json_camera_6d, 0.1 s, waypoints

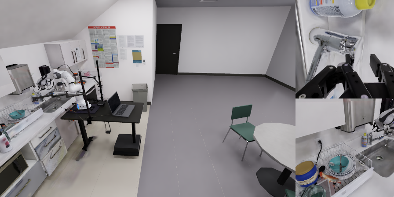R -1904 -155 2533, -67 63 38, -73 -63 -25, 38. Camera 1231, 0 -89 -45
{"arm": {"position": [-1.904, -0.155, 2.533], "rotation": [-0.078, 0.448, -0.891, -0.734, -0.630, -0.253], "gripper": 0.038}}

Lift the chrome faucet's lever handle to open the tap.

{"arm": {"position": [-1.902, -0.156, 2.531], "rotation": [-0.070, 0.447, -0.892, -0.735, -0.627, -0.257], "gripper": 0.038}}
